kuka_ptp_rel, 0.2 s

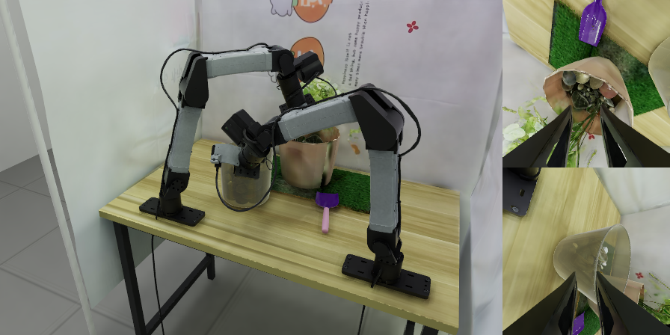R joints 87 99 72 -25 30 -40, 104 127 143, 52 52 -68, 68 23 70, 28. L joints -46 106 108 -68 -4 102, 309 10 213, 33 -24 -91, -48 79 -38, 40. Camera -784 -325 676, 80 38 -47, 43 -90 0

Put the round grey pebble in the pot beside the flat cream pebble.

R: PTP_REL {A1 1.03, A2 -2.04, A3 0.10, A4 -2.58, A5 0.86, A6 1.20}
R: GRIP(29.2)
L: PTP_REL {A1 0.64, A2 -3.75, A3 -1.99, A4 -1.86, A5 0.36, A6 -1.22}
L: GRIP(39.1)
